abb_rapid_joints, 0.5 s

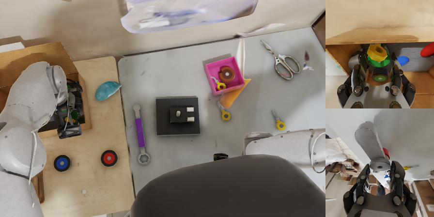R joints -3 -37 -41 -121 -35 4 67, 201 -260 63, -6 -19 -98, 98 -18 -3, 57. L joints 2 -74 62 -39 119 -4 51, 471 306 40, -12 -1 -99, -3 100 0, 62. Camera 183 36 1088, 23 -4 -97, -16 -99 0
T_ROB_R: MoveAbsJ [-2.7,-37.2,-41.4,-120.7,-34.7,4.1,66.5], vmax, fine, tool0;
T_ROB_R: g_MoveTo 56.6;
T_ROB_L: MoveAbsJ [1.8,-74.4,62.4,-39.4,119.0,-3.7,50.7], vmax, fine, tool0;
T_ROB_L: g_MoveTo 61.5;

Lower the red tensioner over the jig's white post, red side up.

T_ROB_R: MoveAbsJ [1.7,-31.7,-35.8,-120.1,-28.4,-7.5,56.0], vmax, fine, tool0;
T_ROB_R: g_MoveTo 15.7;
T_ROB_L: MoveAbsJ [-3.3,-72.5,62.8,-46.0,119.4,-5.3,50.1], vmax, fine, tool0;
T_ROB_L: g_MoveTo 67.8;
